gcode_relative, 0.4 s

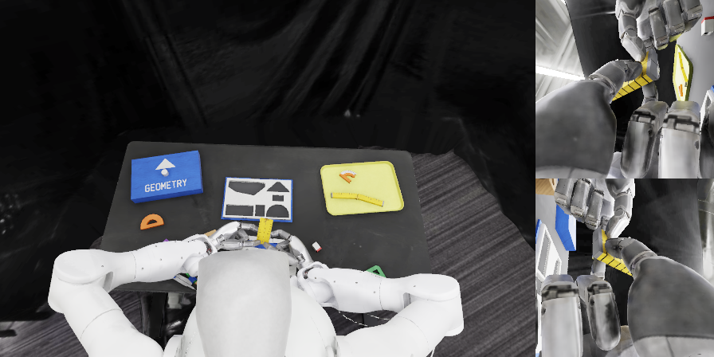R 340 -25 131, 23 97 3, -80 17 58, 9, tips -40 -87 194, -39 -102 193, -22 -77 99, -3 -78 93, 16 -85 82. L 345 -5 134, -23 -97 -4, 81 -17 -56, 9, tips -43 83 193, -45 99 192, -28 75 100, -8 77 94, 9 86 86. Camera 78 -28 1154, 43 -1 -90, -1 -100 0

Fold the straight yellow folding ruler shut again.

T1 G91 G1 X-0.1 Y0.5 Z-0.6 A0.5 B-0.2 C-0.4 S0.0
T2 G91 G1 X-0.7 Y-0.6 Z-0.6 A-1.0 B0.1 C0.3 S0.0
